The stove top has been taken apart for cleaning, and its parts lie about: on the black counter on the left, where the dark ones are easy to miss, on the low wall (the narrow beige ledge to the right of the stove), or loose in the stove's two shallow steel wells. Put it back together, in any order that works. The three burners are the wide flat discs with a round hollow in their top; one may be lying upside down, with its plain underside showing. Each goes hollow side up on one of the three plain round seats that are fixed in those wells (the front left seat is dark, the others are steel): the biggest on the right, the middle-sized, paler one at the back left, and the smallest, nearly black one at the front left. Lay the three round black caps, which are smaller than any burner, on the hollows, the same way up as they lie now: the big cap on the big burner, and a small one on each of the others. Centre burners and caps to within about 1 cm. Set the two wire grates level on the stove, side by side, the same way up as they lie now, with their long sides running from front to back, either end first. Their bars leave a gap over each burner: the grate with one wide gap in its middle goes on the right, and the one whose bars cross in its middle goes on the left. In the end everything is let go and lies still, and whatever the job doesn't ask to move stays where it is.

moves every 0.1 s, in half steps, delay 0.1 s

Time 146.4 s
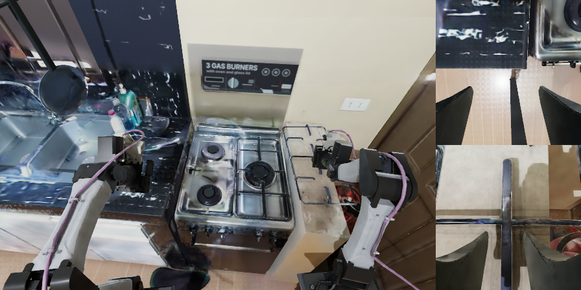C548 R609701412505549587600501494041 L430662349506583555600498491075

R500500498
hold
R500500498500498502460
R500500498500498502460
R500500498500500502480
R498502500500500500495
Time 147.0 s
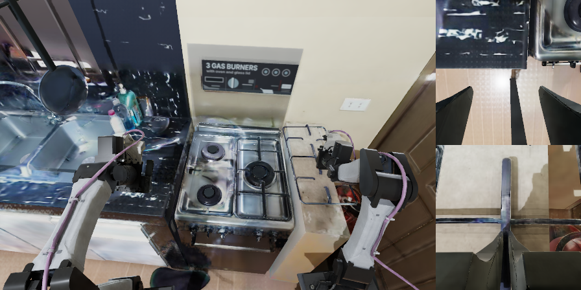C548 R609702412505549587600501494006 L430662349506583555600498491075

R498500500500500500495
R498500500500500502495
R500472502502500500495
R500444504506500501495
R501410506510502499495
R503378512514502498494
R505346513523502497495
R504318517531504496494
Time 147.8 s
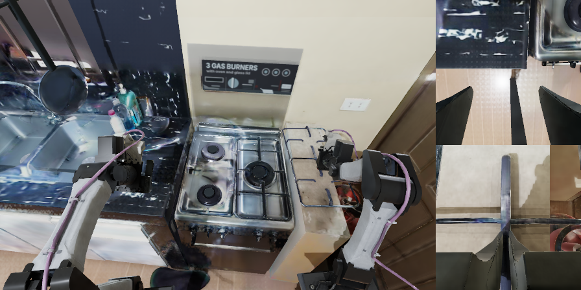C548 R608700408504556583600502494006 L430662349506583555600498491075

R497308494535504494494
R488302468539504493494
R452322460537504494494
R421354466530504498494
R386388496526504501494
